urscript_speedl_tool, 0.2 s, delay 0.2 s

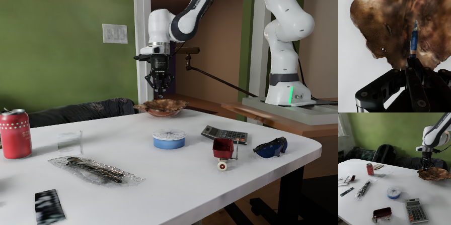R -40 129 1018, 0 100 1, 99 0 17, 9. Camera 239, 0 20 98, 100 0 0

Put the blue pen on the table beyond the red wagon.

speedl(in_tool([-0.134, -0.012, -0.001, 0.01, 0.07, -0.03]), a=5)
rq_move(253)
